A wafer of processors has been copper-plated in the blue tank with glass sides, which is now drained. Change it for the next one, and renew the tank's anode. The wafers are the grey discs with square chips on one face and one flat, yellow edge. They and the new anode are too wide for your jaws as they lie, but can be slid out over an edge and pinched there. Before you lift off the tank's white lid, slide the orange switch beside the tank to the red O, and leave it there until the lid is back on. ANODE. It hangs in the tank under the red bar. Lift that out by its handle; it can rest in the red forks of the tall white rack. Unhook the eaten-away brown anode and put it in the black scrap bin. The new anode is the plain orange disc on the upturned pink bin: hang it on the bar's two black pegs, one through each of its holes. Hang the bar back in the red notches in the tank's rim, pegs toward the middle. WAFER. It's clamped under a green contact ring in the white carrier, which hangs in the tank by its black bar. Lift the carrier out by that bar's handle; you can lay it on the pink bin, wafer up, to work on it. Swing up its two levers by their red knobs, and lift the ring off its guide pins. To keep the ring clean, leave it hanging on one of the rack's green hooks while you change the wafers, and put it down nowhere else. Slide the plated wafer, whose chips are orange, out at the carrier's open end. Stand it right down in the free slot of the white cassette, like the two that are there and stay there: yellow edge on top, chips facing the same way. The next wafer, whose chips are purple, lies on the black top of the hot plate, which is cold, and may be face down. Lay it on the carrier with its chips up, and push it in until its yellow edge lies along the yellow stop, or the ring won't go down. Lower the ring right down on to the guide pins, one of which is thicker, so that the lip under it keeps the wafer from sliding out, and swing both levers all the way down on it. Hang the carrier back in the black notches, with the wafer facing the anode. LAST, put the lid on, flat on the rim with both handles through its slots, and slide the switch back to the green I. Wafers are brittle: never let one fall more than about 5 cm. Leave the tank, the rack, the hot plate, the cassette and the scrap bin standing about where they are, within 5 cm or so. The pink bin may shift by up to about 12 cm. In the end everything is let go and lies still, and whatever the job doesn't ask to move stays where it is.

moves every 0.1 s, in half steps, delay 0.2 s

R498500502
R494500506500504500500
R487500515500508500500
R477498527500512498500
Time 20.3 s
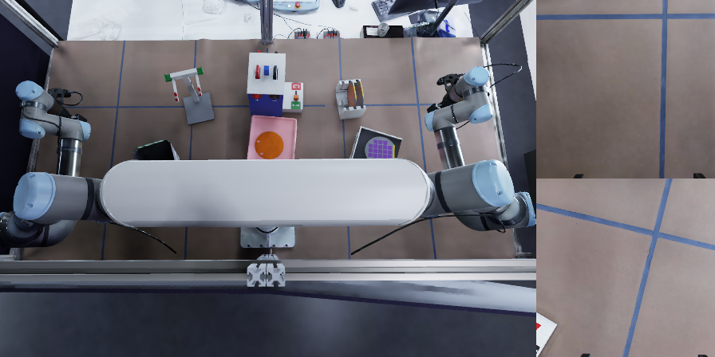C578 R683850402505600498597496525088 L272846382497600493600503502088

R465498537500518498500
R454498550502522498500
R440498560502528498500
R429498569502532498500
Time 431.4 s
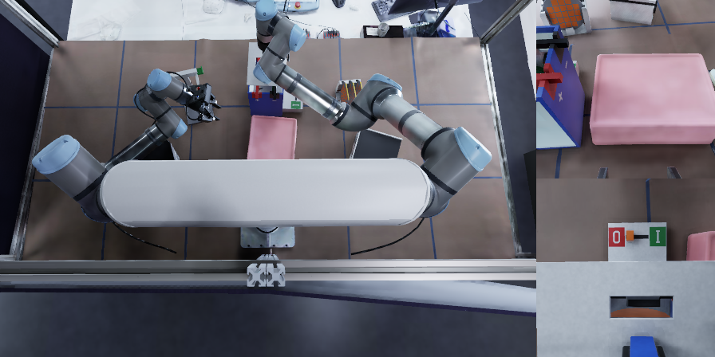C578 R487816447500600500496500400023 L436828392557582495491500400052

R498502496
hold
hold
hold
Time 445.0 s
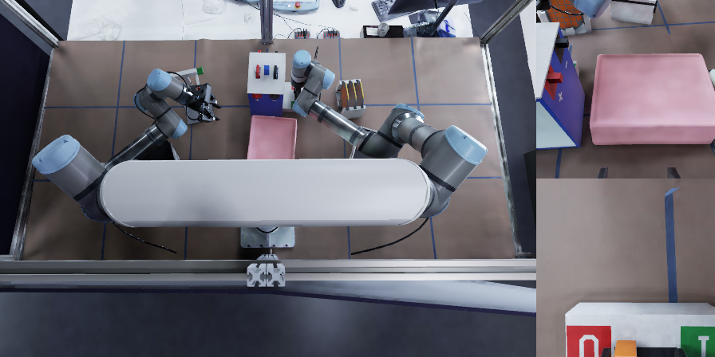C578 R524888445500600500497500400056 L436828392557582495491500400052

R497500474
R497500474
R499500472
R499498472
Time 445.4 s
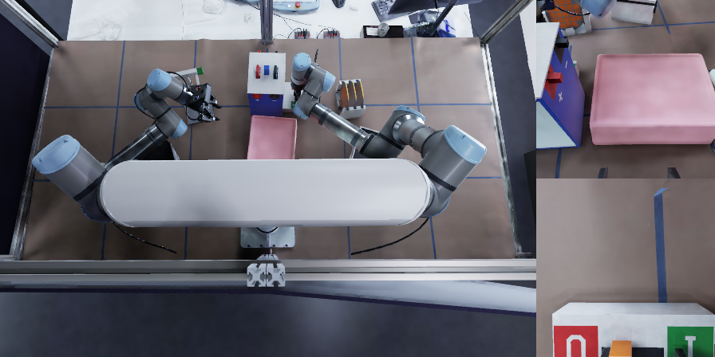C578 R524888442500600500497500400056 L436828392557582495491500400052

R499498472
R499498474
R497498474
R497500474
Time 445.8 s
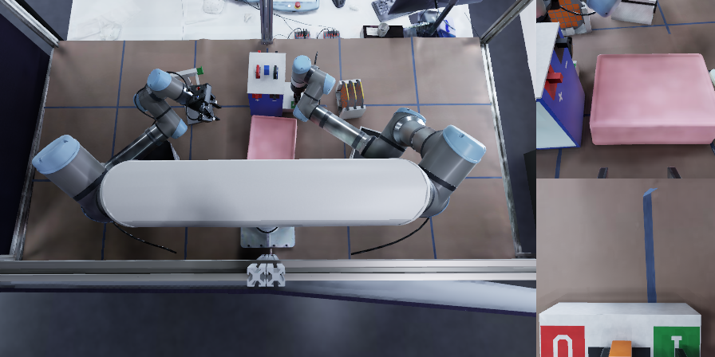C578 R524888439500600500497500400056 L436828392557582495491500400052

R497500474
R497500480
R497500484
R500494498
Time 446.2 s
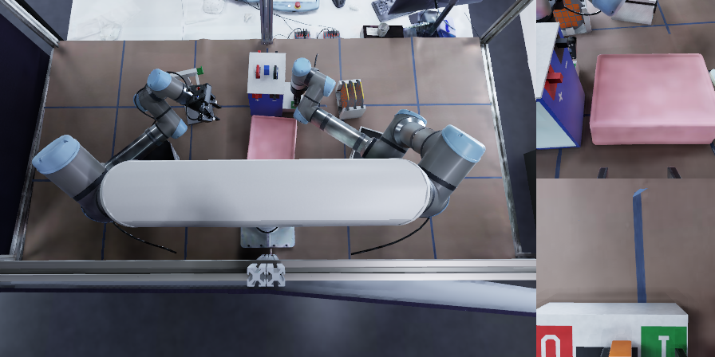C578 R524888436500600500497500400056 L436828392557582495491500400052

R500488508
R498478512
R498466512
R498458512
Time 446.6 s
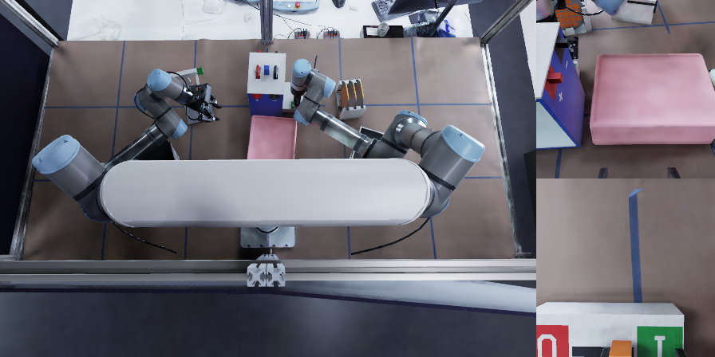C578 R524888435500600500497500400057 L436828392557582495491500400052

R498452510
R498448508
R498450508
R498460506
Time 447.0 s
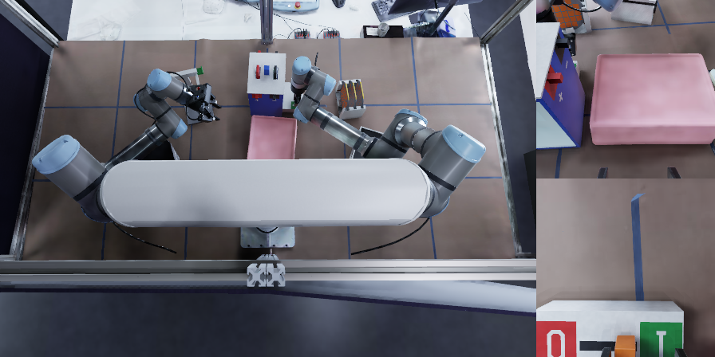C578 R524884436500600499497499400056 L436828392557582495491500400052

R498472506
R498482504
R498488504
R498490504
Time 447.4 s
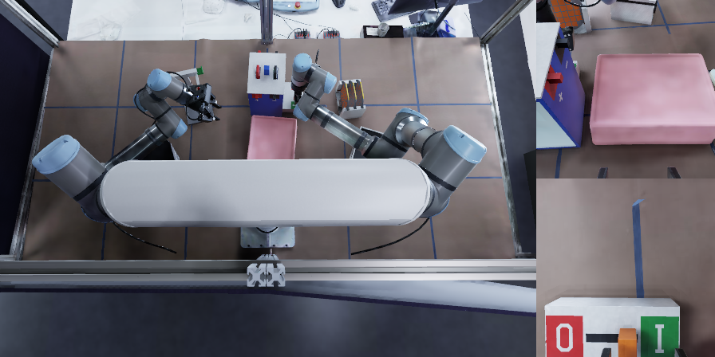C578 R524880437500600499497499400056 L436828392557582495491500400052

R498492504
R498492504
R498494504
R498496502
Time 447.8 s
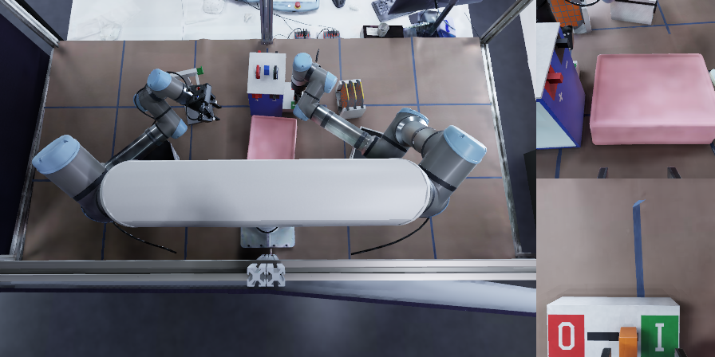C578 R524879437500600500497500400056 L436828392557582495491500400052

hold
hold
hold
hold
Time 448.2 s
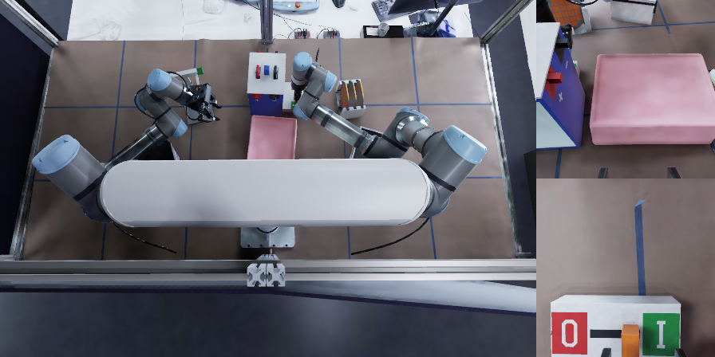C578 R524878437500600500497500400056 L436828392557582495491500400052

R501466518
R500384554
R503302584
R505278590
R505320570
R504378544
R503432524
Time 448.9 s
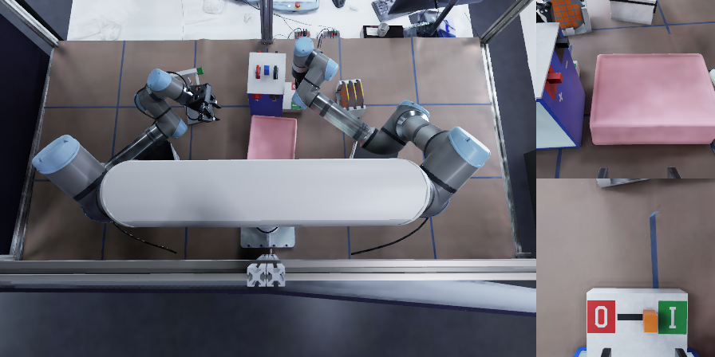C578 R524860445500600500497500400056 L436828392557582495491500400052

R502466512
R500484506
R500494502
hold
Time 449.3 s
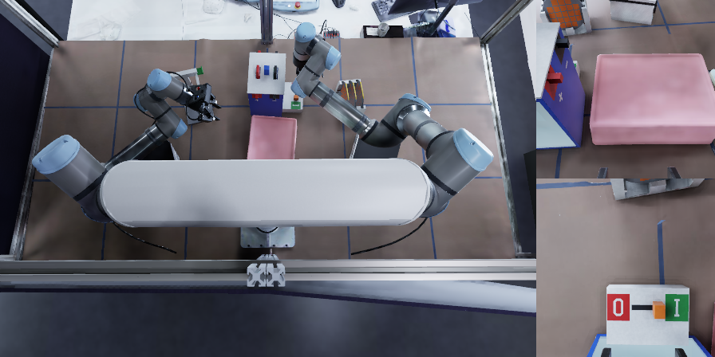C578 R524849449500600500497500400056 L436828392557582495491500400052

R500504498
R500506498
R500506498
R500506498
R500506498
R502506498
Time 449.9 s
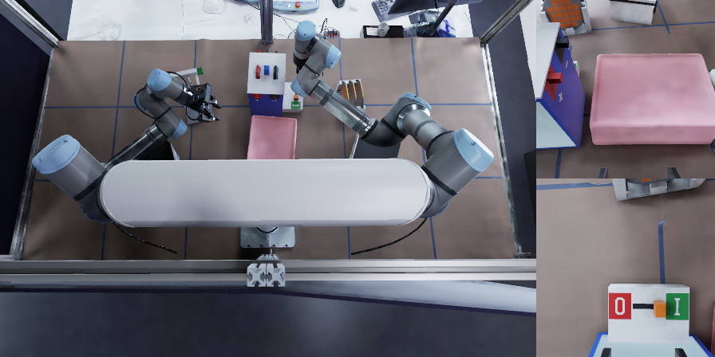C578 R524848450500600500497500400056 L436828392557582495491500400052

R500506496
R500504498
hold
hold
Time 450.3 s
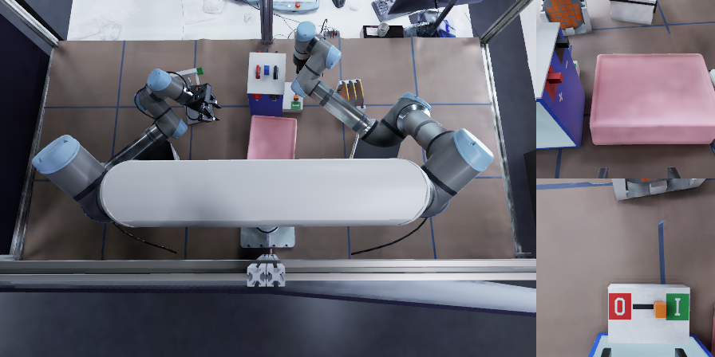C578 R524848450500600500497500400056 L436828392557582495491500400052

hold
hold
hold
hold
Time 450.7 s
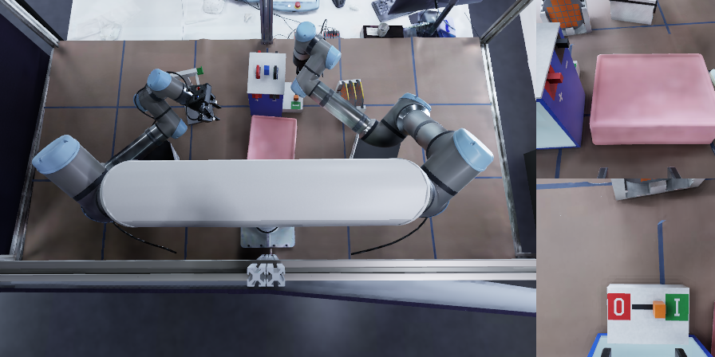C578 R524849450500600500497500400056 L436828392557582495491500400052

hold
hold
hold
hold
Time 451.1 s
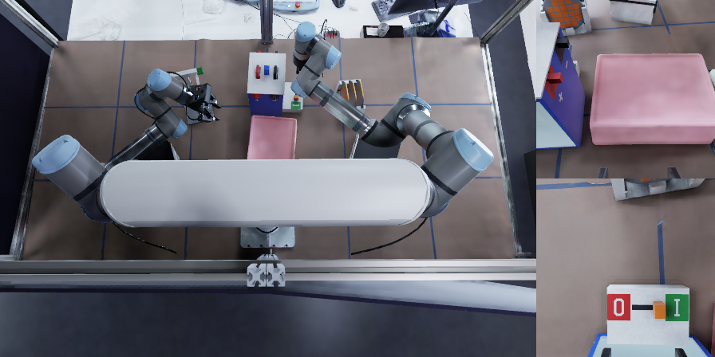C578 R524849450500600500497500400056 L436828392557582495491500400052

hold
hold
hold
hold
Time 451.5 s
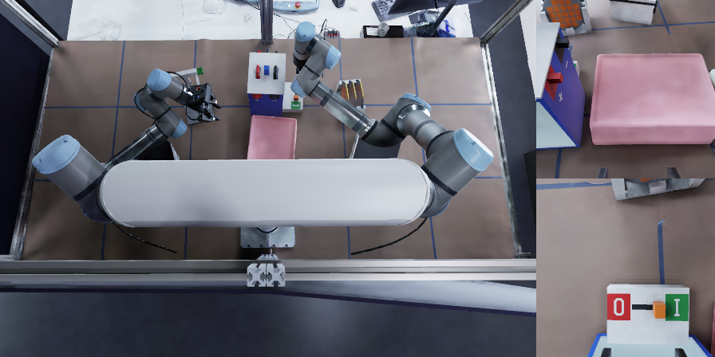C578 R524849450500600500497500400056 L436828392557582495491500400052

done
